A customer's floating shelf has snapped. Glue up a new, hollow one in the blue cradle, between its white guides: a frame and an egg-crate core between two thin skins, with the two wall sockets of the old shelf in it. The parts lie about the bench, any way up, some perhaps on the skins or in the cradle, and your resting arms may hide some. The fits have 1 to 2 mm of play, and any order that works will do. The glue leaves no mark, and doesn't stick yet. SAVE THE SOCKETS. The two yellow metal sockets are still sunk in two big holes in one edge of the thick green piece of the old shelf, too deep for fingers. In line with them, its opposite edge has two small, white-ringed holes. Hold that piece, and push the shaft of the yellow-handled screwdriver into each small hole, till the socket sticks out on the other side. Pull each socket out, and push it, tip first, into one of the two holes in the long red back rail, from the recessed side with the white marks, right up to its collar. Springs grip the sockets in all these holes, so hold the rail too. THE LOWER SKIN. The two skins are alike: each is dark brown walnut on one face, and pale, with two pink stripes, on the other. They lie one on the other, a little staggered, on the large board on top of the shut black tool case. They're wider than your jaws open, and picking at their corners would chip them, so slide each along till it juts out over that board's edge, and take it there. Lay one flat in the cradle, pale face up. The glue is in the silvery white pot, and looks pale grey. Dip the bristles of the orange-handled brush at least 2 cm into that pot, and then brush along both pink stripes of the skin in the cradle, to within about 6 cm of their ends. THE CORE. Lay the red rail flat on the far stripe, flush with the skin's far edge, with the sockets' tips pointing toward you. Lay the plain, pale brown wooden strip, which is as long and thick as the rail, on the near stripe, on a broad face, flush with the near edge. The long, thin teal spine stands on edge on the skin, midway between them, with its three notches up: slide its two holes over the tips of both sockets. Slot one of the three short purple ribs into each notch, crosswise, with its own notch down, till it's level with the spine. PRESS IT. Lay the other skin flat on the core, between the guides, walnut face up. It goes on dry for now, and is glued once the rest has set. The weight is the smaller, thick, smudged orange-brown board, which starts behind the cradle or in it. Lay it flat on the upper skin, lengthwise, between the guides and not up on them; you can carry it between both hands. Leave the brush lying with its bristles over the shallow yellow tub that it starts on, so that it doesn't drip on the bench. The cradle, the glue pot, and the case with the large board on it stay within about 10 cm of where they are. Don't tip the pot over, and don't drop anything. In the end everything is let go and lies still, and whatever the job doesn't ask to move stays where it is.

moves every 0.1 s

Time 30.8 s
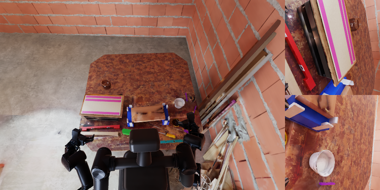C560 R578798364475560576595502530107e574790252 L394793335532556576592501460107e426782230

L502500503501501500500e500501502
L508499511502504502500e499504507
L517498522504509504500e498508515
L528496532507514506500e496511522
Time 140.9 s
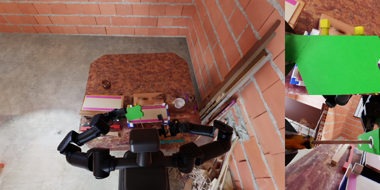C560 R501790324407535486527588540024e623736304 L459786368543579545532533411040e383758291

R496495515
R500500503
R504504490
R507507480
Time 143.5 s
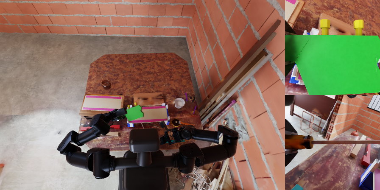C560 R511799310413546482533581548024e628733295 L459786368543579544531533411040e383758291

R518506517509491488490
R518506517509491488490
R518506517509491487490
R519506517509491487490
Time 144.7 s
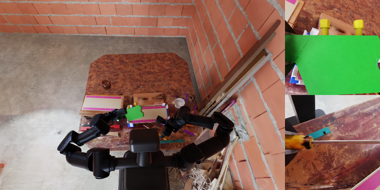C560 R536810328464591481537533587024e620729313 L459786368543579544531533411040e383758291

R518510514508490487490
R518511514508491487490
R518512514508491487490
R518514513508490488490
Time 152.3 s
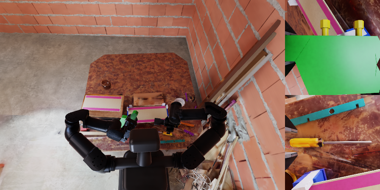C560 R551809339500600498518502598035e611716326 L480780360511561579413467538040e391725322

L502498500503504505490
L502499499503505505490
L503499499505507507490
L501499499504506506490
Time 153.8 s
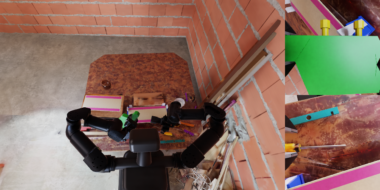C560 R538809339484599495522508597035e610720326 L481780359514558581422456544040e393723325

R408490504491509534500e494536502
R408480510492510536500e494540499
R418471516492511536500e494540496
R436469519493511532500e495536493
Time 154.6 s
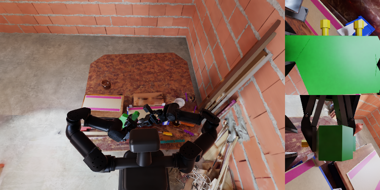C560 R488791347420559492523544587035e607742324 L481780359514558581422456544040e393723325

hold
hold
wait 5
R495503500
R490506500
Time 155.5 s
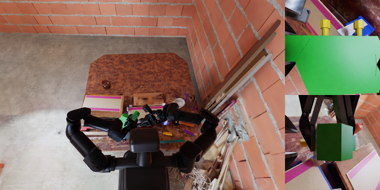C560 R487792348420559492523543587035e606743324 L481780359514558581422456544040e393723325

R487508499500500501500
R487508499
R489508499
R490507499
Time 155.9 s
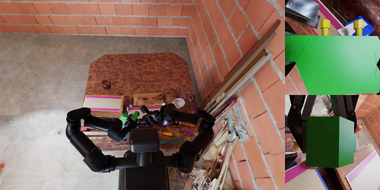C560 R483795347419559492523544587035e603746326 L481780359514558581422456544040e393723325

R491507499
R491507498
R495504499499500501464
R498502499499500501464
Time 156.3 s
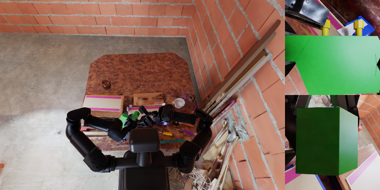C560 R479797347419558492523544587020e601747327 L481780359514558581422456544040e393723325

R500501500500500500477
R500501500500500500484
R500500500500500500484
R500500500500500500484
R507504496
R513508492
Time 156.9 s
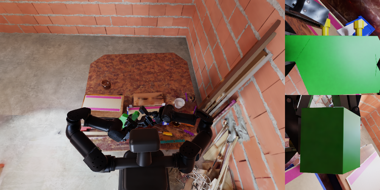C560 R481798347419558492522544587017e602748326 L481780359514558581422456544040e393723325

R518511488
R518512487
R517511488
R514509489
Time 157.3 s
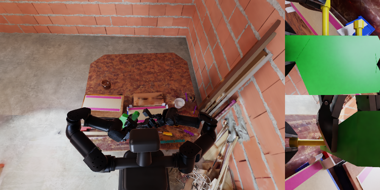C560 R487802343419558492523544587017e607747321 L481780359514558581422456544040e393723325

R511506492
R506503495
R505502496
R505502496
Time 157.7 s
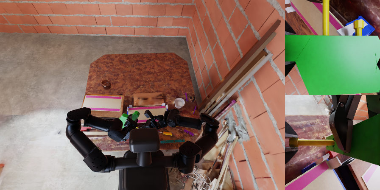C560 R490803341419558492523544587017e609747319 L481780359514558581422456544040e393723325

R505502496
R504502496
R504501496
R505502496
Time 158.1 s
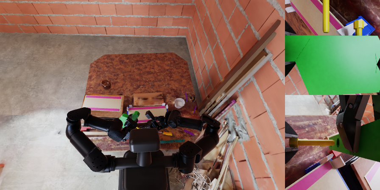C560 R492804340419558492523544587017e611747317 L481780359514558581422456544040e393723325

R505502497
R503501498
hold
hold
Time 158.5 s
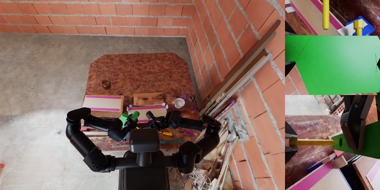C560 R493805340419558492523544587017e612747317 L481780359514558581422456544040e393723325

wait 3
L490492504e490492492
L471474510e470476472
L458459511e459468455
L466461508503498499490e468475460
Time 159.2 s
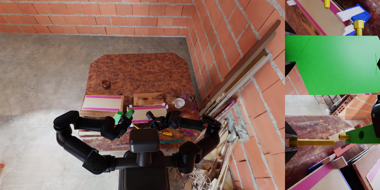C560 R493805339419558492523544587017e612747316 L469770361514559580422457545040e383715313

L485479504503499499490e487489481
L497494501
hold
hold
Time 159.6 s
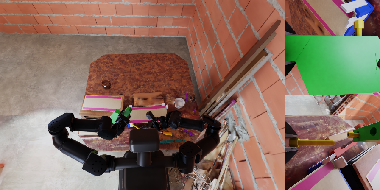C560 R493805339419558492523544587017e612746317 L467767362514557581421457544040e380713309

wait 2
R505505494502497496490e500497502
R519519481508490486490e502489505
R540532472514483475490e503479508
R558534476519479469490e504471509
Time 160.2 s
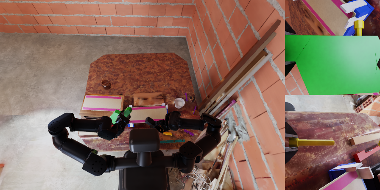C560 R505815331438578489515525596017e612742318 L467767362514557581421457544040e380713309

R567527490521480469490e505469508
R562515501519485474490e505472505
R542505505513491483490e504481502
R517500504505496493490e501491501
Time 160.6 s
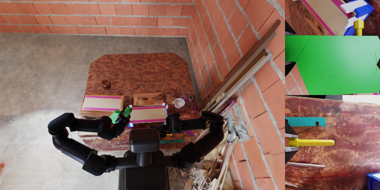C560 R526821331465594500501500600017e614733320 L467767362514557581421457544040e380713309

R503499503
hold
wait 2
R501510501
R501519500
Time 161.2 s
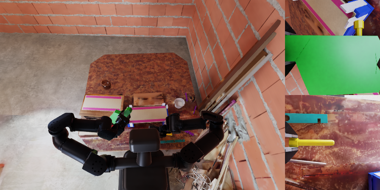C560 R526823333466594502500498600017e614733320 L467767362514557581421457544040e380713309

R501520497
R500516497
R500509498
R500504498
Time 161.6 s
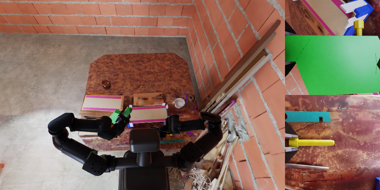C560 R527828332466594501500499600017e613736321 L467767362514557581421457544040e380713309

R499501499500500501514
R499500500500500500512
R501501499500501500509
hold
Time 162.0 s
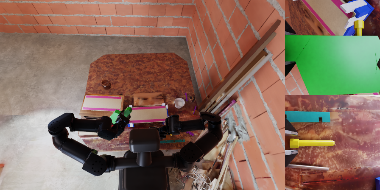C560 R527829332466594501500499600027e613736321 L467767362514557581421457544040e380713309

hold
hold
hold
R502490500
R503481500
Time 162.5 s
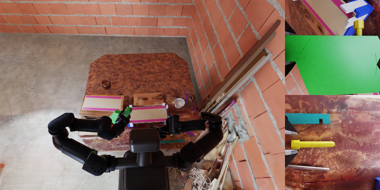C560 R527827331466594501501500600027e614734320 L467767362514557581421457544040e380713309

R504469502
R505462502
R503459504
R501460505
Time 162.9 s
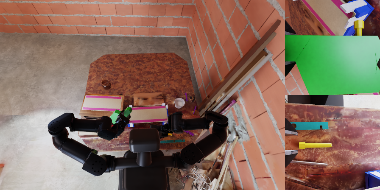C560 R529814331466594500501500600027e617729318 L467767362514557581421457544040e380713309

R500475505
R500491505
hold
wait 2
R496501502502499501500e498502503
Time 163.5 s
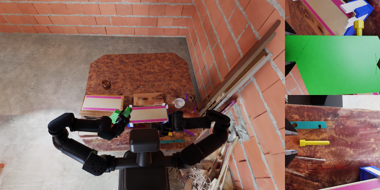C560 R528808332465594502501498600027e617727318 L467767362514557581421457544040e380713309

R482506508506499504500e493510507
R462511513510499508500e487523513
R443512513512499514500e480535515
R428509510514501519500e476546513
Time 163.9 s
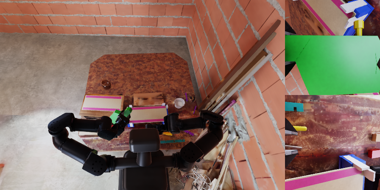C560 R511811340451585519503480598027e611736321 L467767362514557581421457544040e380713309

R419504505514504523500e471555508
R415495499513508526500e467562500
R421486495510512528500e465564491
R431479492507514529500e465561482
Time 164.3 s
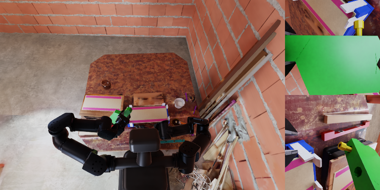C560 R478805342428554544528465589027e599758321 L467767362514557581421457544040e380713309

R447477493505517526500e467555476
R462479494502517522500e470546474
R475483495500513517500e476534477
R487491497499508510500e486520484
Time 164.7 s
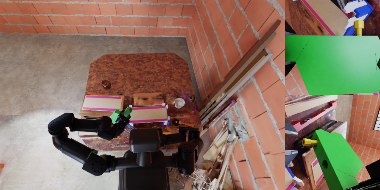C560 R465796341427531561555473579027e589774312 L467767362514557581421457544040e380713309

R495497498499504504500e493509493
hold
hold
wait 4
R496502504500500499506
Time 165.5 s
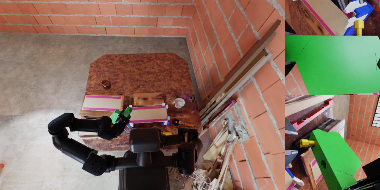C560 R464795341428530563557475578027e587776311 L467767362514557581421457544040e380713309

R492503508501500499506
R489503510503501499500
R489503510503501499500
R490503508
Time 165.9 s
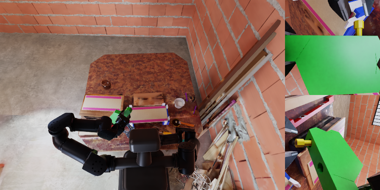C560 R460797344429529564558472577032e583778312 L467767362514557581421457544040e380713309

R492503508
R492503508
R492502508
R496500505501500500468
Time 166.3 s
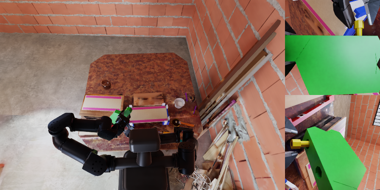C560 R457798347429529564558472577026e580778313 L467767362514557581421457544040e380713309

R499499502501500500468
R500499501501500500480
R500499501501500500484
R500499500500500500484
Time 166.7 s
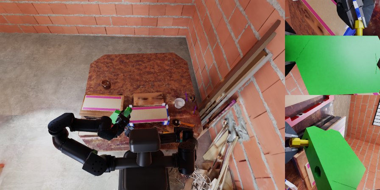C560 R457798347429529564558471576017e580778313 L467767362514557581421457544040e380713309

R500499500500500500484
R506503496
R513507492
R517510489
R518512489
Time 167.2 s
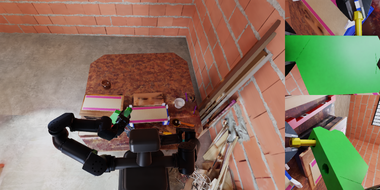C560 R461800345429528565558471576017e584777311 L467767362514557581421457544040e380713309

R517512489
R515511491
R512509492
R506504495
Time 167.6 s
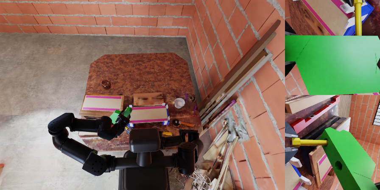C560 R466803343429528565558471576017e589777309 L467767362514557581421457544040e380713309

R505504495
R505503495
R506505494
R505504495
